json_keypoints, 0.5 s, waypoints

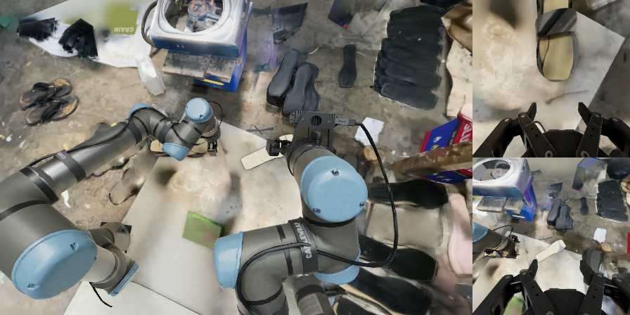R 372 -365 420, 50 0 -87, -1 -100 0, 88. L 455 -95 79, 0 -1 -100, 99 10 0, 88. Camera 189 -261 980, 22 8 -97, 11 -99 -5
{"right": {"points": [312.2, -364.8, 523.9, 372.3, -311.4, 419.9, 371.5, -419.0, 419.8]}, "left": {"points": [455.4, -93.9, 198.7, 509.0, -89.1, 78.6, 401.9, -100.2, 78.7]}}

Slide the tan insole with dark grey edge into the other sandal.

{"left": {"points": [453.1, -252.5, 216.3, 502.6, -231.3, 96.3, 402.8, -271.7, 96.2]}}
